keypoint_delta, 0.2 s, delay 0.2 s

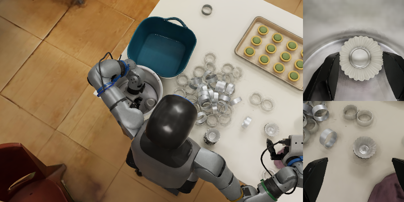R 457 1065 219, -5 62 78, 100 7 1, 82. L -100 1156 362, -28 82 -50, -88 -1 47, 51. Camera 1183, 0 94 33, 100 0 0

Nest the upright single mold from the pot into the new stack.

R500500500 L522425514574519490502510530
